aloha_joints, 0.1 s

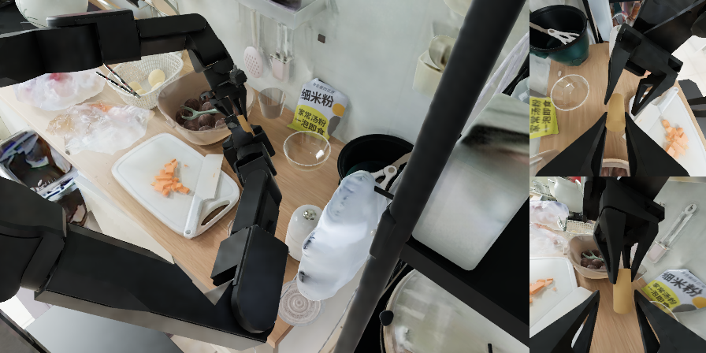R joints -40 34 52 -78 -27 25 3, 537 -85 167, 55 79 -27, 82 -47 33, 49. L joints 72 -1 -70 26 37 -75 -18, 552 -60 186, -13 -68 -72, -98 18 1, 24. Camera 13 -628 940, 47 42 -78, 67 -74 0
[1.262, -0.026, -1.216, 0.459, 0.654, -1.309, -0.316, 0.24, -0.690, 0.588, 0.902, -1.369, -0.463, 0.440, 0.044, 0.49]

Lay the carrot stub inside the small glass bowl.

[1.262, -0.026, -1.216, 0.459, 0.655, -1.309, -0.316, 0.10, -0.702, 0.565, 0.905, -1.337, -0.457, 0.437, 0.044, 0.50]
